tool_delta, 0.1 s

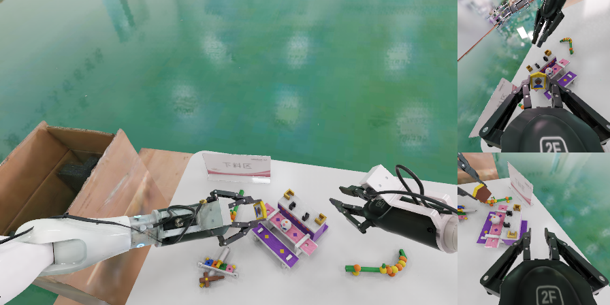R 197 594 336, -46 60 65, 73 -16 66, 34. L 1 582 304, 84 43 33, 16 39 -91, 39. Camera 719, -9 76 64, 99 12 0

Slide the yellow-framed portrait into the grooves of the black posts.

R500500500500500500501 L507501505503502495481
